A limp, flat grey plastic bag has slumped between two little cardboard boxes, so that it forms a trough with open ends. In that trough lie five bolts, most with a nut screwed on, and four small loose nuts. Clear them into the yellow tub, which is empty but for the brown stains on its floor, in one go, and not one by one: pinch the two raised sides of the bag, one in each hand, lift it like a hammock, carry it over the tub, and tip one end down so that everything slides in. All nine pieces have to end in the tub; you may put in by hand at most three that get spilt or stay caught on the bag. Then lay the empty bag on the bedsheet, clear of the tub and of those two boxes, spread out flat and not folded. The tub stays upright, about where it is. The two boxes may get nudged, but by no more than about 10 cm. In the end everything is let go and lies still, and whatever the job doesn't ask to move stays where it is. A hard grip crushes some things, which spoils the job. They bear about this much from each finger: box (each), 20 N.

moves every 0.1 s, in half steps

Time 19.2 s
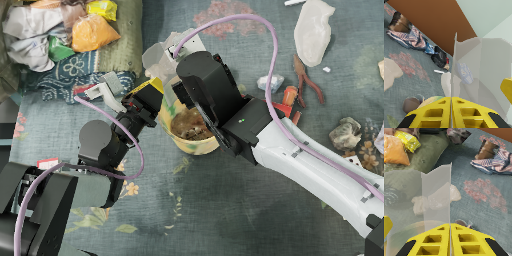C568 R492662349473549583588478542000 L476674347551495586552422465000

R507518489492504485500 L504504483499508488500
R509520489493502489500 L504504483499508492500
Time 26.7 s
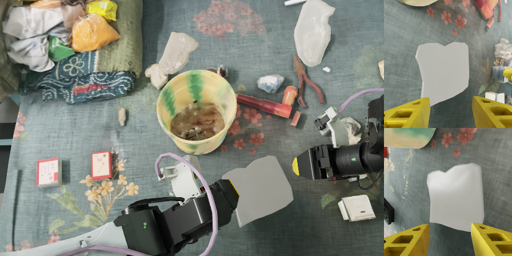C568 R547696305431572510572566522038 L507692292546572551572436525038

R505488505508500499500 L492500499
R505490505506500499500 L496496500
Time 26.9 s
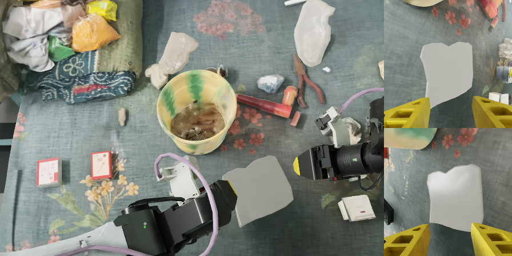C568 R547695305432572511572565523038 L506693292545573551573437525038

R503494506 L500494502
R501496506 L502496502
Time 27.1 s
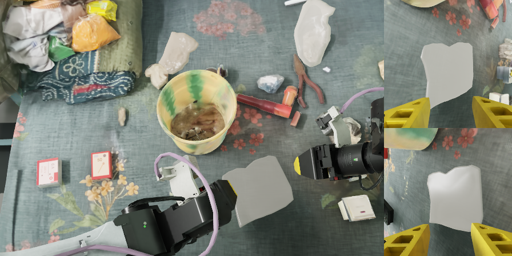C568 R547695305432572512572565523038 L506692292545574551574438526038

R500498504
hold
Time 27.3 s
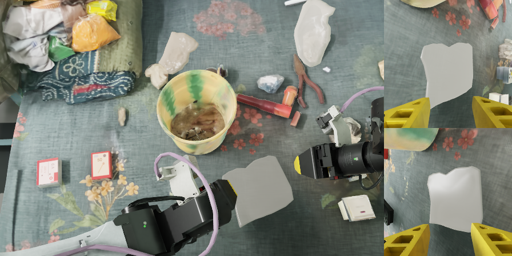C568 R547695306432572512572565524038 L506692292545574551574438526038

hold
hold
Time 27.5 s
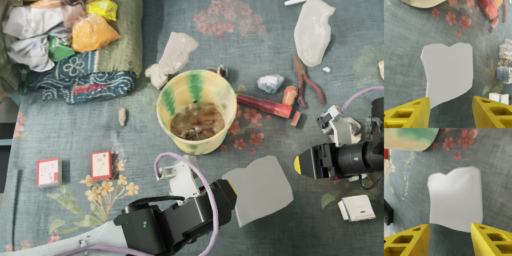C568 R547695306432572512572565524038 L506692292545574551574438526038

hold
hold
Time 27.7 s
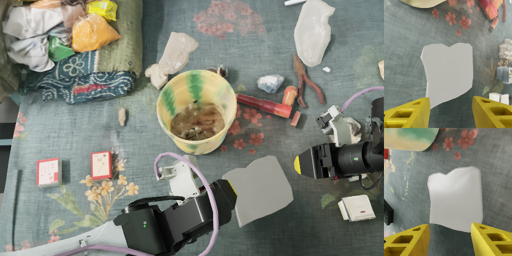C568 R547695306432572512572565524038 L506692292545574551574438526038

hold
hold
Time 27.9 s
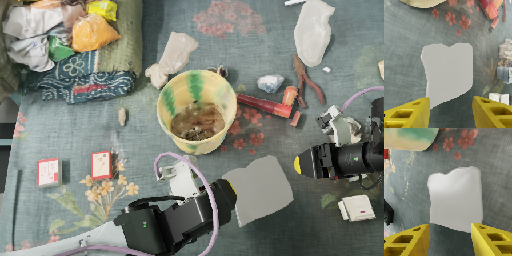C568 R547695306432572512572565524038 L506692292545574551574438525038

hold
hold
